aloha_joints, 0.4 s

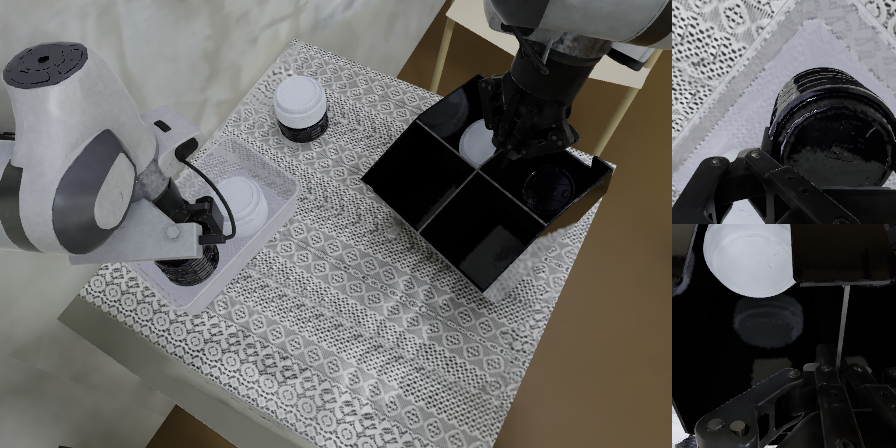R joints 9 10 8 -126 18 125 -131, 465 -107 153, -24 20 -95, -69 -72 2, 4. L joints -1 -3 0 -165 -2 161 -11, 346 305 59, -2 1 -100, -18 98 1, 78. Camera 72 -9 713, 45 14 -88, 15 -99 -8
[-0.015, -0.050, 0.002, -2.877, -0.028, 2.816, -0.188, 0.89, 0.154, 0.179, 0.146, -2.193, 0.306, 2.182, -2.292, 0.05]

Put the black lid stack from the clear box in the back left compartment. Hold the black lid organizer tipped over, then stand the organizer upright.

[-0.109, -0.252, 0.003, -2.681, -0.346, 2.340, -0.339, 0.42, 0.194, -0.096, 0.157, -2.451, 0.067, 2.362, -1.557, 0.00]
